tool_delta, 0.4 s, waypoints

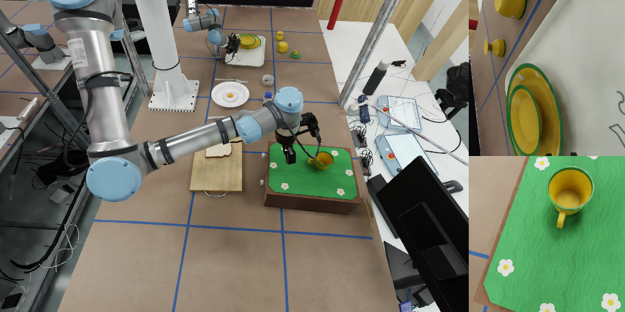R 197 744 532, 17 98 11, 19 8 -98, 87. L 14 941 1591, 43 58 69, -31 82 -49, 22. Camera 1003, 0 82 57, 100 0 0

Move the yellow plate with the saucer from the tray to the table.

L509499554500500500501
